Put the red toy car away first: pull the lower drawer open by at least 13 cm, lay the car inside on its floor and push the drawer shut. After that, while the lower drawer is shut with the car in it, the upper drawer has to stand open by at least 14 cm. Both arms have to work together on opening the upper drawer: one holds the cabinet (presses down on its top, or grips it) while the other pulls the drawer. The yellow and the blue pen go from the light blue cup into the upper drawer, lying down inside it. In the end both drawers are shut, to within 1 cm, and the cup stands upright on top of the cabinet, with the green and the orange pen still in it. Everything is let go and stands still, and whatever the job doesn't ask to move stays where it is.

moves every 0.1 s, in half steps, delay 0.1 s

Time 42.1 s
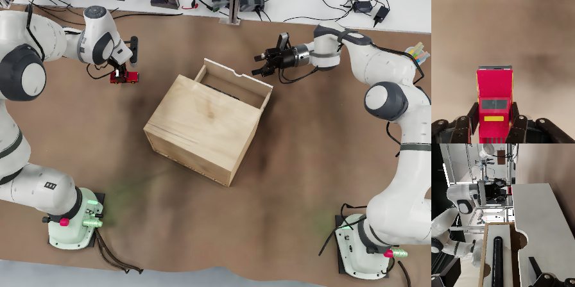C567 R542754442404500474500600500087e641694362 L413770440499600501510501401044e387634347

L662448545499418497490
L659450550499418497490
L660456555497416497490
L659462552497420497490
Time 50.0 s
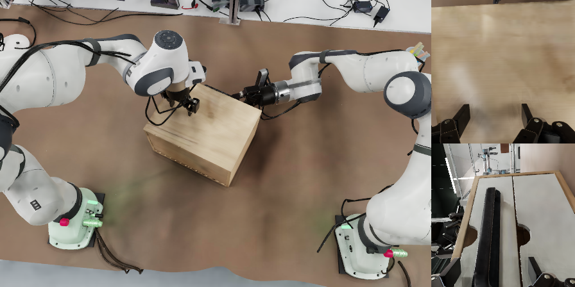C567 R519754397404496472497600496087e641671356 L476739382500600499588500453070e390623314

R501498478502502495500 L518520508
R509494495504502495500 L518520508
R517490512505502494500 L518520508
R524486529505502494500 L516518507
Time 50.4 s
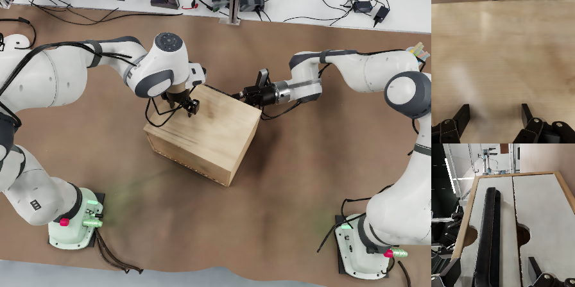C567 R519754397404496472497600497087e641671356 L476741382500600499588500453070e390623315

R530484544507502494500 L516522507
R528490539505502494500 L516526507
R522496530502500495500 L515530507
R513500515 L515530507
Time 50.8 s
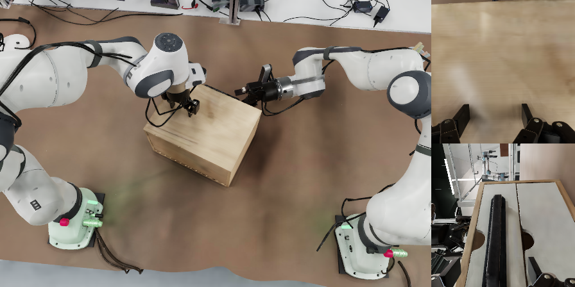C567 R521752402403498474498600499087e642669355 L476741382500600500588500453070e390623315

R507502508 L515530507
R506502505 L515530507
R506502505 L515530507
R506500505 L515530507
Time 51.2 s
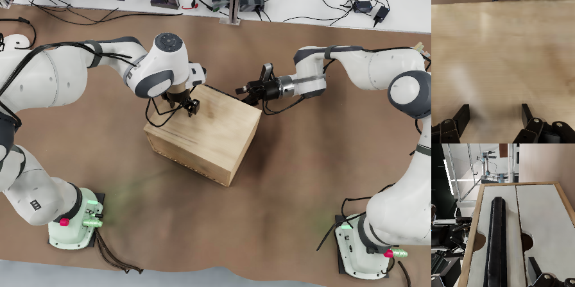C567 R522752402403498474498600499087e642669355 L476741382500600500588500453070e390623315

R503500503 L515530507
R501498503 L515530507
L515530507
L515530507
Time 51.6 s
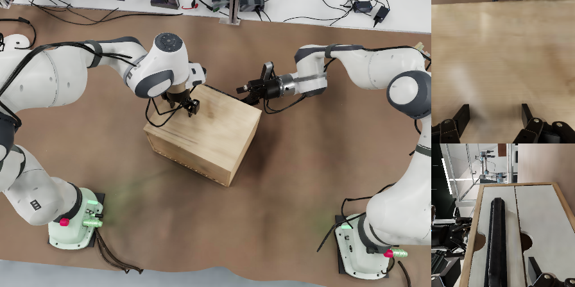C567 R523752403404499473500600499087e642668355 L476741382500600500588500453070e390623315

L515530507
L515530507
L515530507
L515530507
L515530507
L515530507
R500500500500500500460 L515532507
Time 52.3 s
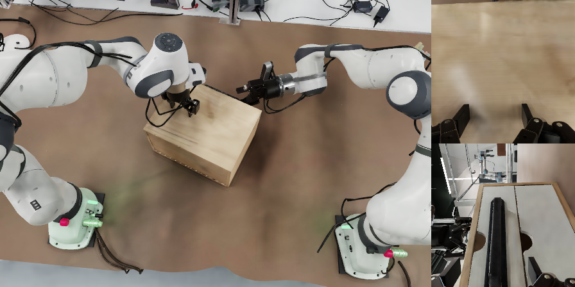C567 R523752403404500473500600500087e641668355 L476741382500600500588500453070e390623315

R500500500500500500460 L515534507
R500500500500500500460 L515538507
R500500500500500500460 L515540507
R500500500500500500460 L515540507
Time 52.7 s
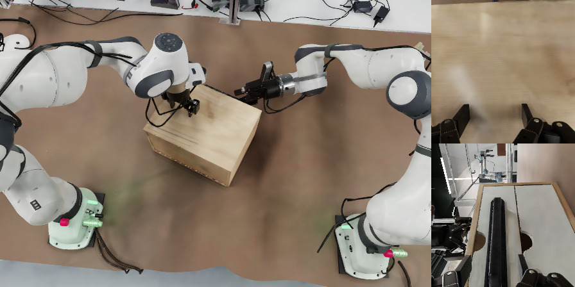C567 R523752403404500473500600500059e641668355 L476741382500600500589500453070e390623315

R500500500500500500460 L513540506
R500500500500500500460 L513540506
R500500500500500500464 L513540506
R508502517500500500474 L513540506
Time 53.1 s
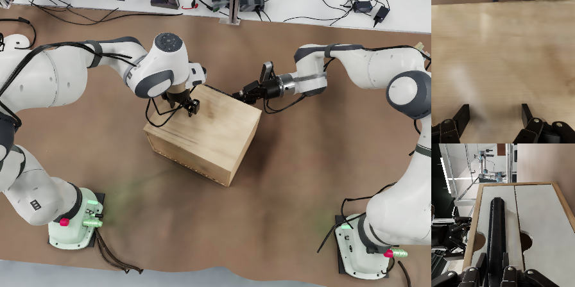C567 R523752403404500473500600500021e641668355 L476741382500600500589500454070e390623315

R516500533499500502483 L513540506
R531500562499500502484 L513540506
R545500590499502502484 L513540506
R554500608 L513540506
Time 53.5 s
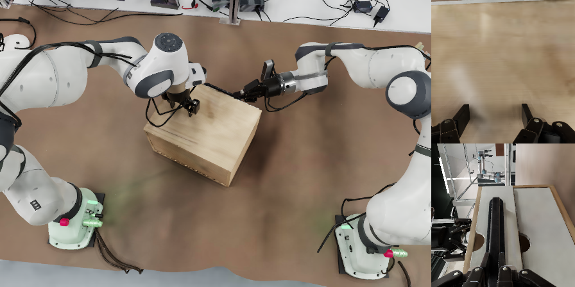C567 R525752407404501473501600500016e641669355 L476741382500600500589499454070e390623315

R557500616 L513540506
R556500618 L513540506
R556500618 L511540505
R554500619499498506490 L511540505
